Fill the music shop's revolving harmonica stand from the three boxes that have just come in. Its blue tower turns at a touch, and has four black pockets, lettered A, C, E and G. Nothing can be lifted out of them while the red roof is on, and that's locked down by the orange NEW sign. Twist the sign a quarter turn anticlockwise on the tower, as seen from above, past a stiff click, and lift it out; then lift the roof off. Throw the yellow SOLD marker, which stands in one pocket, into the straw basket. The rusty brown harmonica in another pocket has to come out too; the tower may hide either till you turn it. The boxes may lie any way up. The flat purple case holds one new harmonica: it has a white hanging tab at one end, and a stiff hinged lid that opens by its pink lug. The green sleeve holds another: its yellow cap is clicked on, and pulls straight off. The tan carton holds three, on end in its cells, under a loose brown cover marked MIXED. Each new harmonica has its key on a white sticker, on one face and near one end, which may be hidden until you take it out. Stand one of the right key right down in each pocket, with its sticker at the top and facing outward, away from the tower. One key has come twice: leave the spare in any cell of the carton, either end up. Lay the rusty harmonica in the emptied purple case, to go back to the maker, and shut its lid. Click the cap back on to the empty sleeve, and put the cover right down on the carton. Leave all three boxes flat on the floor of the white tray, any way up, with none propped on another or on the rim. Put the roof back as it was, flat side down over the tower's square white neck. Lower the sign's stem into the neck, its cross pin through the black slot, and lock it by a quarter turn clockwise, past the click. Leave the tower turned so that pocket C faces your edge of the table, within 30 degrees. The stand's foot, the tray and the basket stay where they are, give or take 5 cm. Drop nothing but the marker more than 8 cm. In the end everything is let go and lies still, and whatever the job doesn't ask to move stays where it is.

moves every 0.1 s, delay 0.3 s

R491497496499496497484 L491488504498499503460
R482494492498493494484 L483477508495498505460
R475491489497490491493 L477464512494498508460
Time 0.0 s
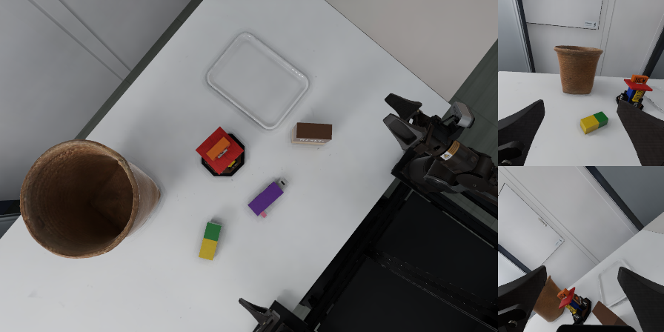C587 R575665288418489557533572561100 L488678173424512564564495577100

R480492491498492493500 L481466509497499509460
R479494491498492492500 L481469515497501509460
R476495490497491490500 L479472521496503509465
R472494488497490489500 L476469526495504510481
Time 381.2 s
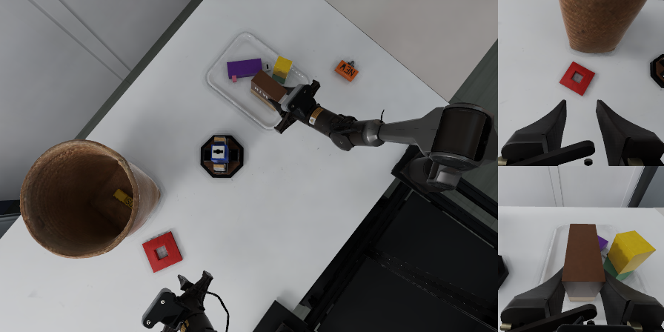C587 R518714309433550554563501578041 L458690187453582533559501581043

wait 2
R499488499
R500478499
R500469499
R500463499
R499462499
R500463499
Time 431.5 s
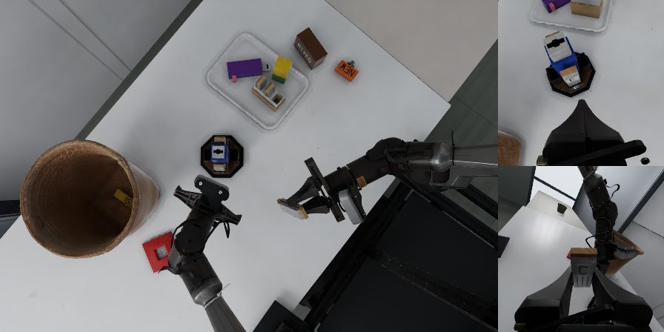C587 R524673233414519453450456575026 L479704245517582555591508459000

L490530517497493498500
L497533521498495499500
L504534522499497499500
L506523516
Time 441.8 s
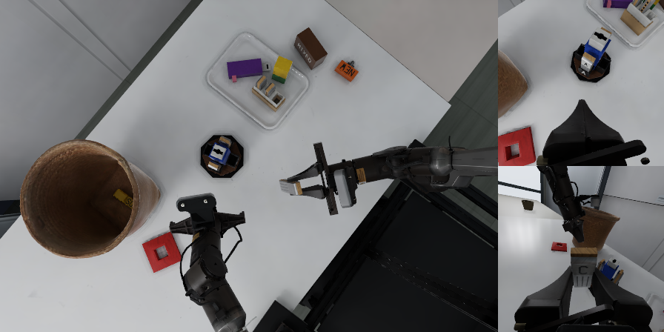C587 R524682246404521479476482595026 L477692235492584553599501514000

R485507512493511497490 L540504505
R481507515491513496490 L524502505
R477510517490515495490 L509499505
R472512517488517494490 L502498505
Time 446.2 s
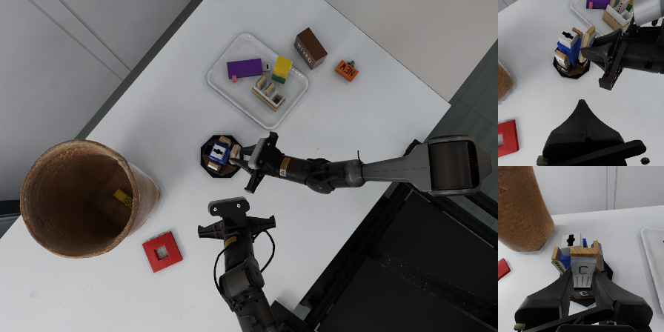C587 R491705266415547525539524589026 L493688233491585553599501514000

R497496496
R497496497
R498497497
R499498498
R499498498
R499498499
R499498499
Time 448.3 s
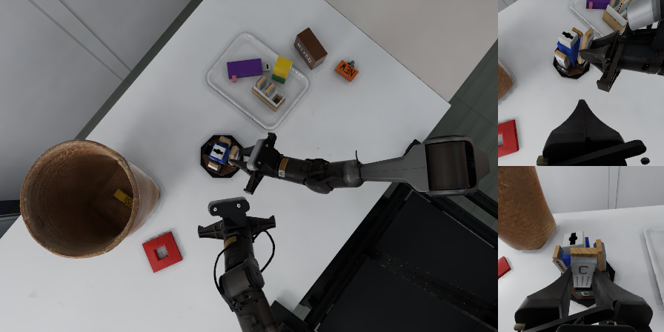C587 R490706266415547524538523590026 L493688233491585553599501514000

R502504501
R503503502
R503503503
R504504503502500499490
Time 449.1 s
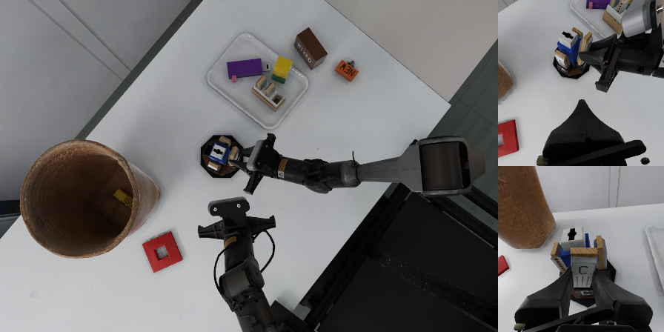C587 R490708265415546523537523590026 L493688233491585553599501514000

R501508498509501496490
R500509498509501496490
R499510498509501495490
R499511498510501495490
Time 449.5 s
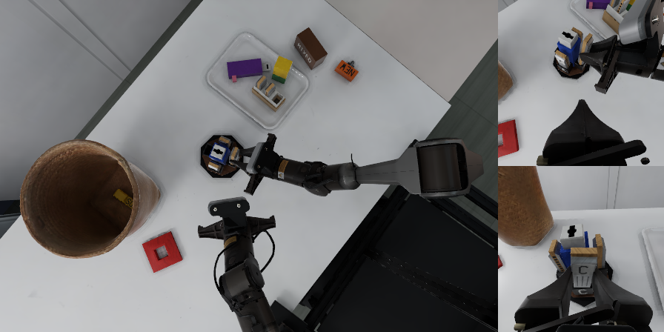C587 R491709265416546527538517591026 L493688233491585553599501514000

R499512497510501494490
R501510498507501496490
R501506500504500498490
R502504501
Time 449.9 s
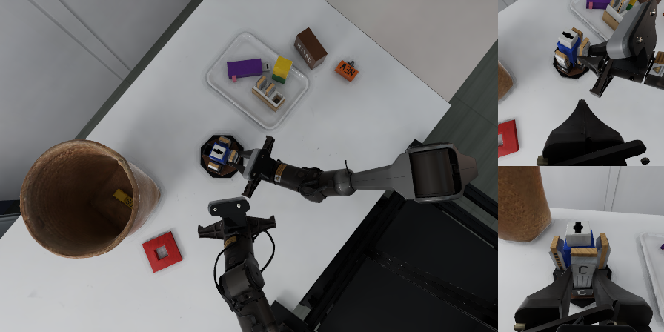C587 R489711265417547532539506592026 L493688233491585553599501514000

R502503501
R502503500
R502503500
R502503500
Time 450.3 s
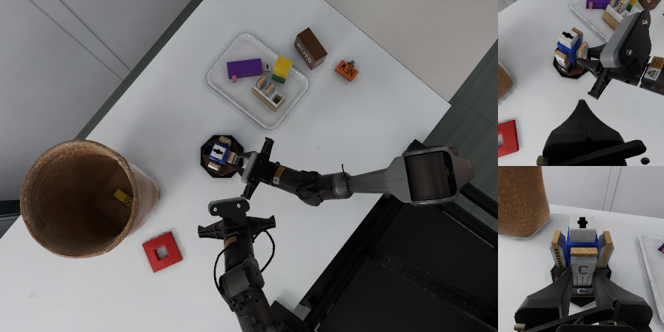C587 R489712264418547533539501592026 L493688233491585553599501514000

R502503501
R502503501
R502503500
R502503500
R502503500
R502503501
R502503501
R502503500
R501506501
R501508501
R500510501
R500511501
R500508501
R500504501
R500502500500501500517
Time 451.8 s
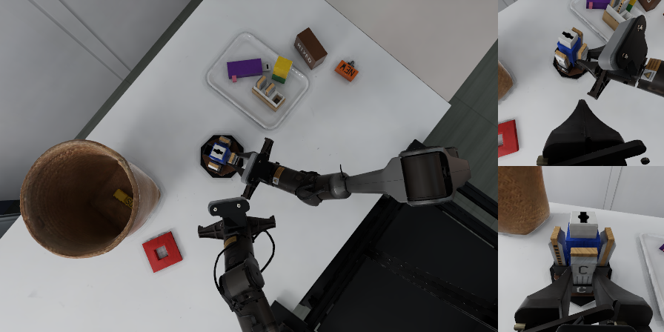C587 R489714264419547533538500592026 L493688233491585553599501514000

R500502500500501499517
R501502500500501499513
R501502501
R501503500
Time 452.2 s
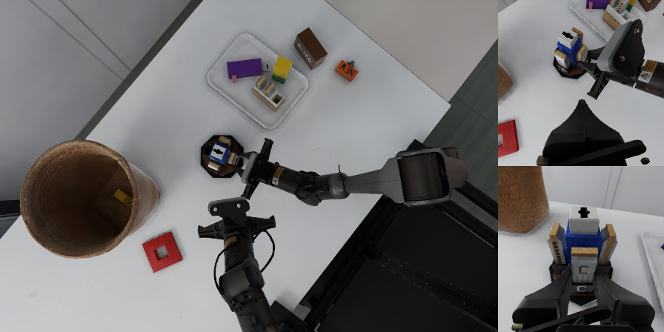C587 R489715264419547534538500592035 L493688233491585553599501514000

R501503500
R501502500
R501502500
R501503500
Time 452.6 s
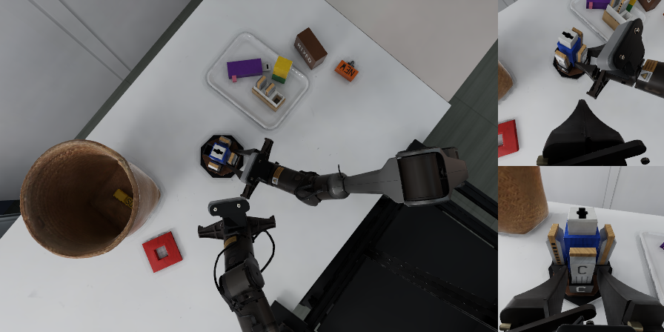C587 R489715265419547534539501592042 L493688233491585553599501514000

R512496495
R524489490
R532487503500502499500
R534487518500505500500
R529490526500507500500
R527492533500508500500
R525492537500508501500
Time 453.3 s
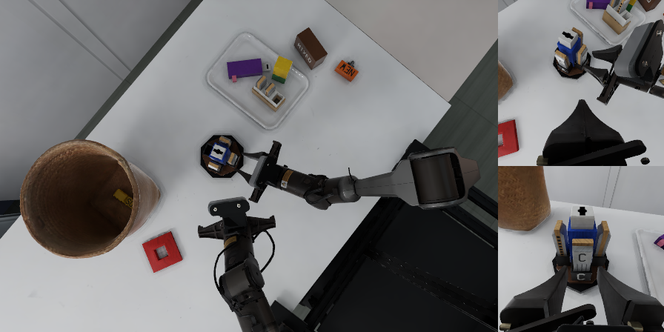C587 R496713263419548534539500592042 L493688233491585553599501514000

R526493541500509501500
R519495530500507501500
R519495529500506500500
R521494532500507500500
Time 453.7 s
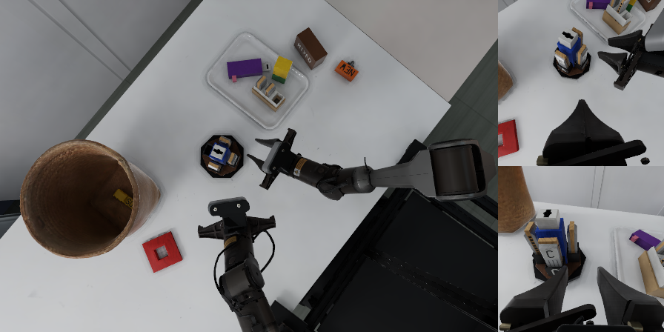C587 R504710273422548540546500589042 L493688233491585553599501514000

R525494538499508500500
R520496528499506500500
R520497528499505499500
R520498527499505499500
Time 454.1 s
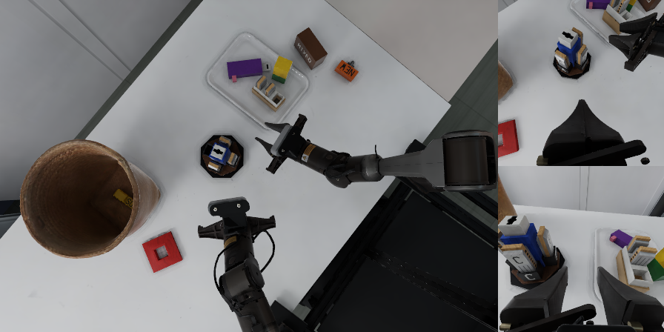C587 R510708284425548547553500585042 L493688233491585553599501514000

R521498528499506499500
R519499524499505499500
R514500517499504499500
R510502514499503499500
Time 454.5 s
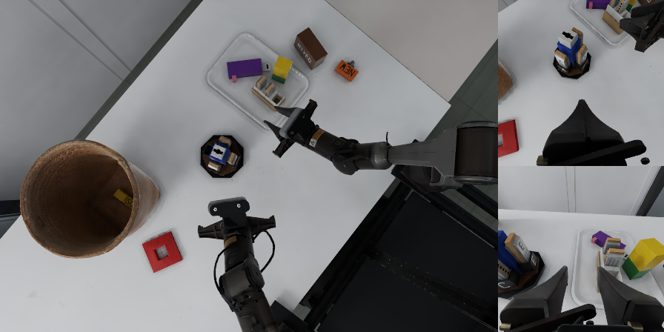C587 R516706294429547552559500581042 L493688233491585553599501514000

R506503513
R505504513
R504504511498502499500
R503505509
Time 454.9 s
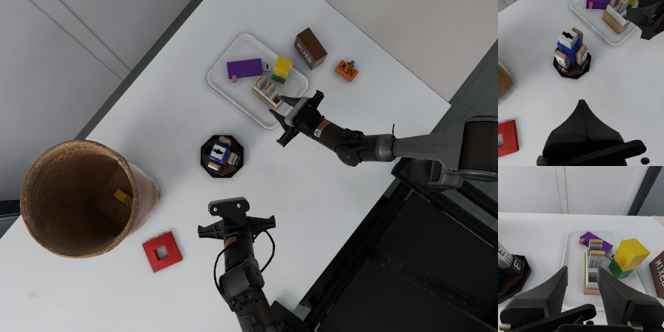C587 R519705300431547555562500578042 L493688233491585553599501514000

R502505509
R501505510
R501506509499501499500
R501505506
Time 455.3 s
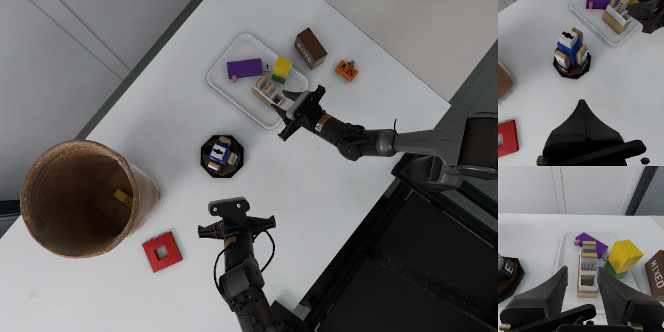C587 R520705304432547556563500577042 L493688233491585553599501514000

R501505503
R501504502
R501504501
R501504501
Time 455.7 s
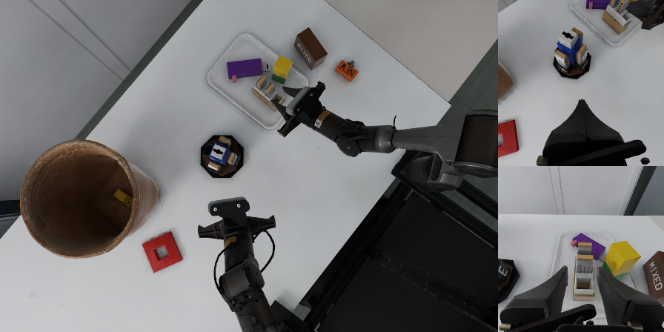C587 R520706306432547556564500577042 L493688233491585553599501514000

R501504501
R501504501
R501504501
R501504501
R501503501
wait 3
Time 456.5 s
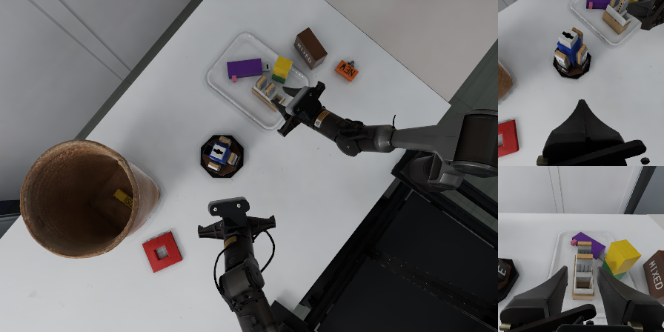C587 R520707306433548556564500577042 L493688233491585553599501514000

R497505505499501500500
R494508509499502499500
R494507508
R493506507
R493505506
R494505506
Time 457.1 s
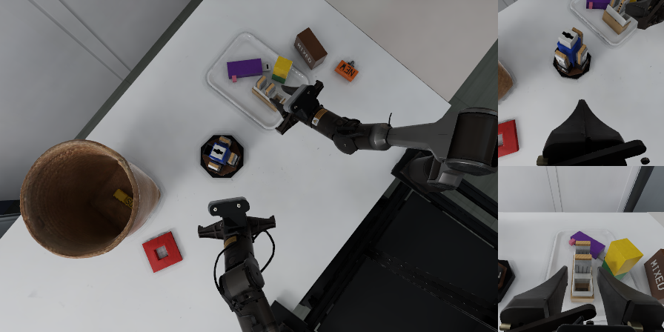C587 R519709308434549556565501576042 L493688233491585553599501514000

R496503504
R496503504
R495503504
R494503505
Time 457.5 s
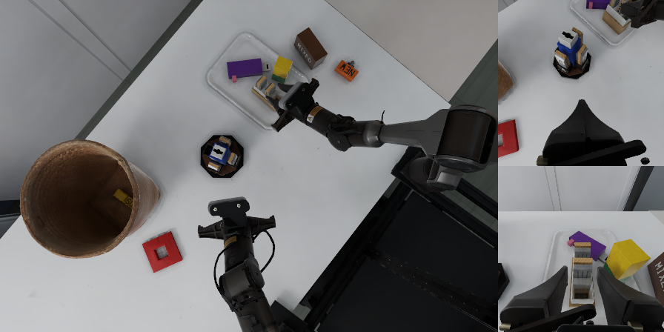C587 R517710310434550557566501576042 L493688233491585553599501514000

R494503505
R496502503
R498501501
hold
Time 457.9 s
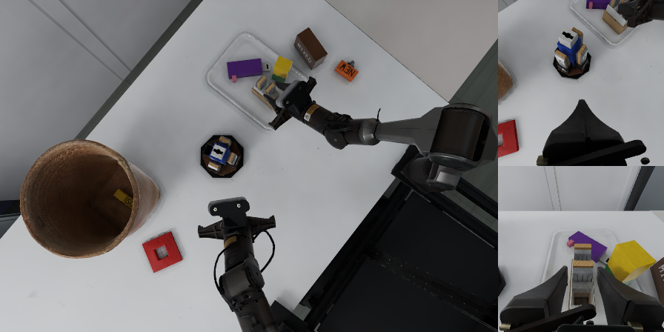C587 R515712311434550557566501576042 L493688233491585553599501514000

hold
hold
R500499500500500501460
R500500500500500501460
R500500500500501500475
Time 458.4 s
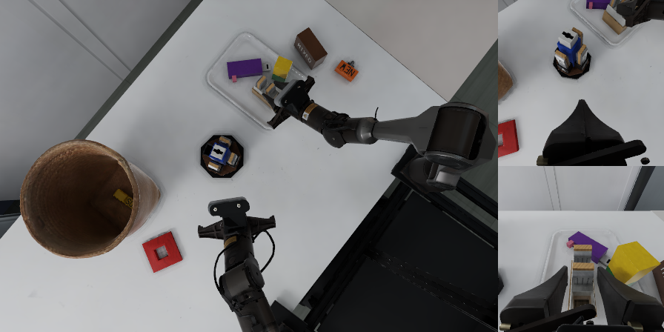C587 R515712312434550557566501576042 L493688233491585553599501514000

R500500500501501500475
R500500500501500500475
hold
hold
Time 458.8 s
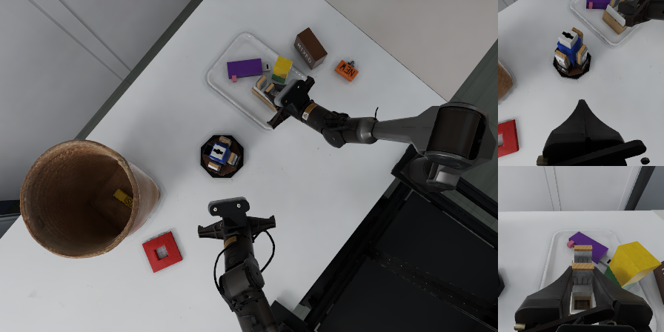C587 R514712312434550557566501575026 L493688233491585553599501514000

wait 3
R500492499
R501484499
R501477499
R500471499
